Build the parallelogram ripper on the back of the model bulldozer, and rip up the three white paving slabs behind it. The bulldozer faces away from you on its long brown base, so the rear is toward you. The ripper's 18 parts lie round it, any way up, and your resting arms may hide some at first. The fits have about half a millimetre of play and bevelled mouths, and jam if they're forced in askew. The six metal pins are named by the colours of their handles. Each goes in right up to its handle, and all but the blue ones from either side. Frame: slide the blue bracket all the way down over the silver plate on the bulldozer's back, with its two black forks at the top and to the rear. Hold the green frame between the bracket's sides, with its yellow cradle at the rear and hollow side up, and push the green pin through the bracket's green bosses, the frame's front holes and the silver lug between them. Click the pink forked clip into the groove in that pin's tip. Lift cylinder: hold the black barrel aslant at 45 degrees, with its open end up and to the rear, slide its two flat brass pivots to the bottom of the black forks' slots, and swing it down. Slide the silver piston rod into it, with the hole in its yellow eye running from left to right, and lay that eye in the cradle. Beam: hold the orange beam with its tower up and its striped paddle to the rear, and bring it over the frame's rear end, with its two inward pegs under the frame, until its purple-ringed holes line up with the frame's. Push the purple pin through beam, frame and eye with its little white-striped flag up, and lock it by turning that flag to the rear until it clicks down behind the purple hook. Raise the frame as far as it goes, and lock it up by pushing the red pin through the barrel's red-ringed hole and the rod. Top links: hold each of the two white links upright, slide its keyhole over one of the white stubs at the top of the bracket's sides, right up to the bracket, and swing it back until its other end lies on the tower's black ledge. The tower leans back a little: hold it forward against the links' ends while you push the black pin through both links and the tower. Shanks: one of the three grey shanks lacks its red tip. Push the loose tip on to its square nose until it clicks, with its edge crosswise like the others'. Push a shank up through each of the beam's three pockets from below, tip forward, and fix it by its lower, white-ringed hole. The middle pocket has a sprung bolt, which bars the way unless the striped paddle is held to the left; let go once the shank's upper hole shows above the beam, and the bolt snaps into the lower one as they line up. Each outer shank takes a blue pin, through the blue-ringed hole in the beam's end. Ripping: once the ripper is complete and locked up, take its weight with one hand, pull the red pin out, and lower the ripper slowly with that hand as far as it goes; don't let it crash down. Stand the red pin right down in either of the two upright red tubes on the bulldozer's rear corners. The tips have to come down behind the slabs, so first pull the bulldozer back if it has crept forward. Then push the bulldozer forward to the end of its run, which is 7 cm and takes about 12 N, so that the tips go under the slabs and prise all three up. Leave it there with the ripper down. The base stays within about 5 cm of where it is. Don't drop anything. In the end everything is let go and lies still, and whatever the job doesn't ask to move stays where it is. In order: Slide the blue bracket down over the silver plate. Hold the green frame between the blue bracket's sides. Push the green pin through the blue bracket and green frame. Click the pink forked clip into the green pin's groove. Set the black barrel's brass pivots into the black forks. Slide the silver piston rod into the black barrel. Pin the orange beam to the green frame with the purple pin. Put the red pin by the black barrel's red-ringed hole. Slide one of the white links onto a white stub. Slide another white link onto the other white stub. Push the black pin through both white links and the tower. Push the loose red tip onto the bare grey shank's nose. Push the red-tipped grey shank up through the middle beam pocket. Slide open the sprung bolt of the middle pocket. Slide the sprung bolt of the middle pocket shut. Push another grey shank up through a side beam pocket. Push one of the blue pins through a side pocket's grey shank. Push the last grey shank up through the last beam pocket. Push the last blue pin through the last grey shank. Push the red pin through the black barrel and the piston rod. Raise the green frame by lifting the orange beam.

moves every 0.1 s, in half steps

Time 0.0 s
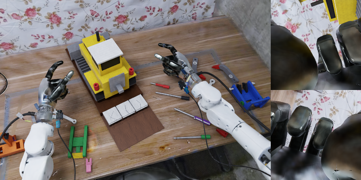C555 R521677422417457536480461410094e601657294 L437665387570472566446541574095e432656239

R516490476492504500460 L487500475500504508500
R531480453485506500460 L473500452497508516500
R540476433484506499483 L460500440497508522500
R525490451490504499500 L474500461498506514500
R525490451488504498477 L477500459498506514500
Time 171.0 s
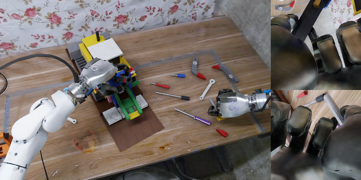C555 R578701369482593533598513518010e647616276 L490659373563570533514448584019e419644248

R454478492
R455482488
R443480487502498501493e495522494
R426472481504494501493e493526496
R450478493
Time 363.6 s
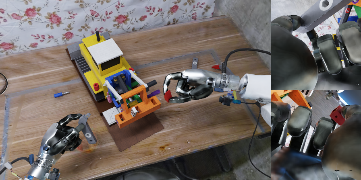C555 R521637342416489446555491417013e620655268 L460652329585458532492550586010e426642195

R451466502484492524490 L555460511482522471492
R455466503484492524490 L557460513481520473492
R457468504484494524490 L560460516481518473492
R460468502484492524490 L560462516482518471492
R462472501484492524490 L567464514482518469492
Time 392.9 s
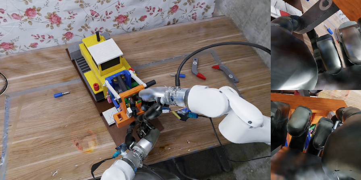C555 R496664339425558468527482405000e622641300 L500696350472526592595495530010e482662203

L496494505
L497492501
L498492499
L499490497
L499488496
L499488496
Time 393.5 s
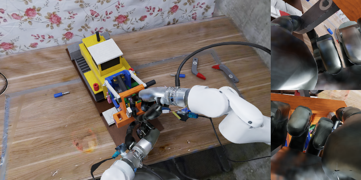C555 R496664339425558468527482405000e622641300 L500695349472526592595495531010e482662203

L501488498
L500500500500500500492
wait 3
L499500504
L498500506499500502492
L496500505
L497498503
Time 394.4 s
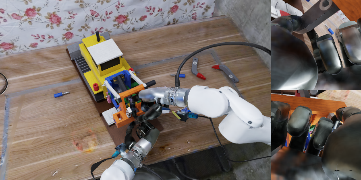C555 R496664339425558468527482405000e622641300 L500696350471526592595496531010e482662203

L500496500
L501496498
L501494496
L504494495
L503494497
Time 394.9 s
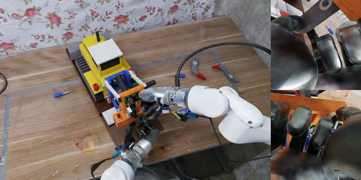C555 R496664339425558468527482405000e622641300 L500695349471526592595497531010e482662202

L503494497
L504494501
L500500500
hold
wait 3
L503500499500498500492
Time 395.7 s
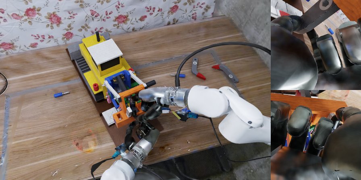C555 R496664339425558468527482405000e622641300 L500695349471526592595497531010e482662202

L503502499500496500492
hold
L504500499
L501500503
L501500504
L498498506
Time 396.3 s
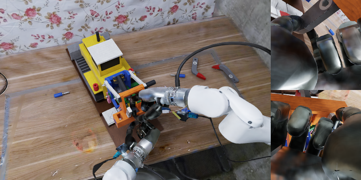C555 R496664339425558468527482405000e622641300 L500695349470526592595497532010e483662202

L498498508
L498498506
L497496503
L497496501
L499496497
L501494496
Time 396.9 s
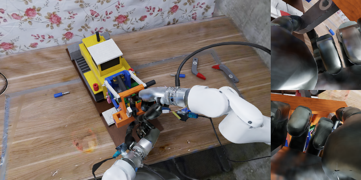C555 R496664339425558468527482405000e622641300 L500695349470527592595497532010e482662202

Re500500500 L501494498e490500497
L501492496
L501490496
L500500500
L500500500
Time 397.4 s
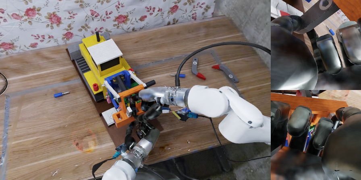C555 R496664339425558468527482405000e622641300 L499695349469527591595497533010e481662202

hold
hold
hold
L497500503498498499492
L496502507
L494500505
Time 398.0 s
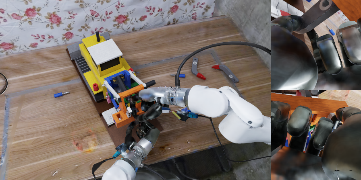C555 R496664339425558468527482405000e622641300 L499695349469527591594497533010e482662202

L495498503
L496498501
L498496499
L499496496
L501494496
L501494496
L500500500
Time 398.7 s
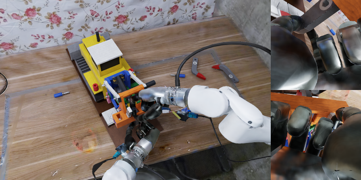C555 R496664339425558468527482405000e622641300 L499695349469528591594497533010e482662202

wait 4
L501500498
hold
hold
L503498499
L502498501
L499498504
L498496506
L498496508
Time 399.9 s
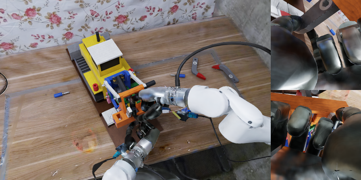C555 R496664339425558468527482405000e622641300 L499695349469528591594497533010e482662202

L496496505
L496494505
L497494501
L498494499
L499492497
L499490496
L499490496
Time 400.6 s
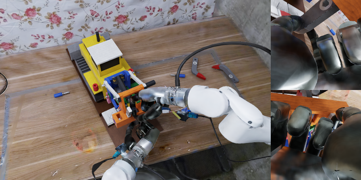C555 R496664339425558468527482405000e622641300 L499695349469528591594497533010e482662202

L500500500
L500500500
hold
hold
hold
L497500503498500499493
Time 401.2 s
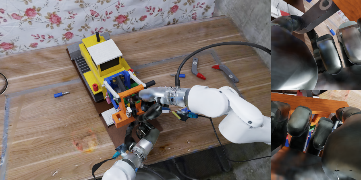C555 R496664339425558468527482405000e622641300 L499695349469528591594497533010e482662202

L494502506
L494500505
L494496505
L496496501
L498496499
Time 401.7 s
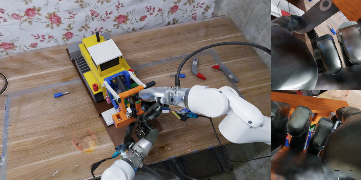C555 R496664339425558468527482405000e622641300 L499696349469529591594497533010e482662202

L499494497
L501494496
L501494498
L500500500
hold
L499500502
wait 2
L502500501
L504500499
hold
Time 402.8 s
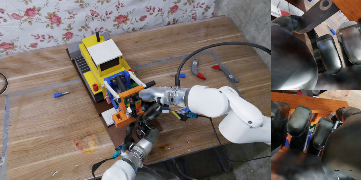C555 R496664339425558468527482405000e622641300 L499695348469529591594497533010e482662202

L504498501
L501498503
L501496504
L500496506
L498496508
L498494508
L496494505
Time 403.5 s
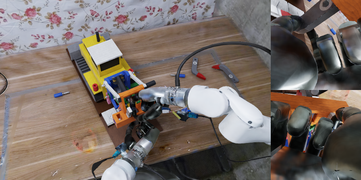C555 R496664339425558468527482405000e622641300 L499695349469529591594497533010e482662202

L497494503
L498494499
L499492497
Re500500500 L501492498e493500496
L501490498
L501490498
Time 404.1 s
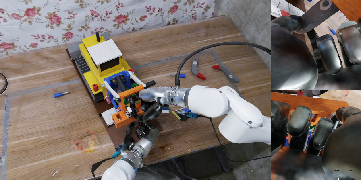C555 R496664339425558468527482405000e622641300 L499695348469529590594497533010e481662202

L500500500
hold
hold
hold
hold
R496500499 L499500502
